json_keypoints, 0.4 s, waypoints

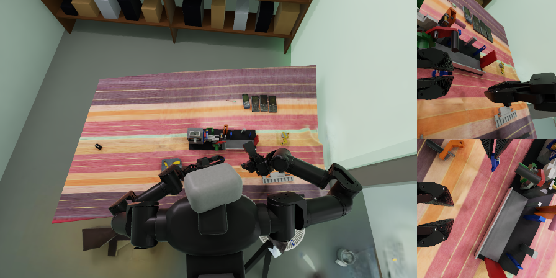R 271 -217 97, 24 12 -96, 42 -91 -1, 23. L 300 -79 114, 31 -82 -47, -92 -13 -38, 6. Camera 66 0 1286, 30 0 -96, -5 -100 -2
{"right": {"points": [242.6, -231.4, 212.3, 262.2, -197.7, 96.8, 280.1, -236.8, 96.4]}, "left": {"points": [262.7, 19.5, 171.4, 288.0, -80.9, 109.4, 312.3, -77.6, 119.5]}}

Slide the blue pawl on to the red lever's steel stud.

{"right": {"points": [242.5, -231.3, 212.3, 262.0, -197.4, 96.8, 280.2, -237.0, 96.5]}, "left": {"points": [265.4, 32.9, 153.9, 300.5, -71.2, 104.5, 316.2, -69.9, 117.0]}}
